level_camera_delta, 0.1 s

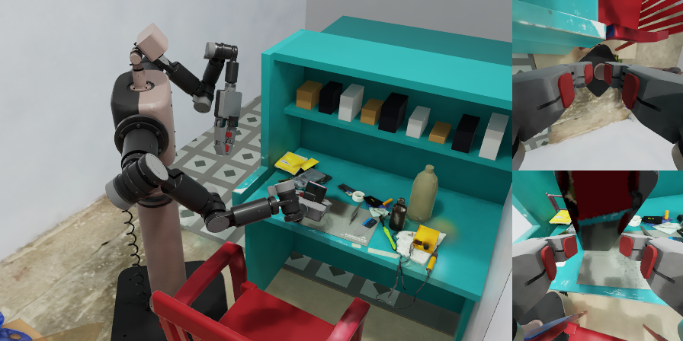R 220 1198 1552, 25 48 84, 91 18 -37, 64. L -138 1124 1768, -11 89 -44, -49 -43 -76, 28. Camera 1294, 0 56 83, 100 0 0

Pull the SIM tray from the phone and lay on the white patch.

R500500500500500500450 L437495418476499523506
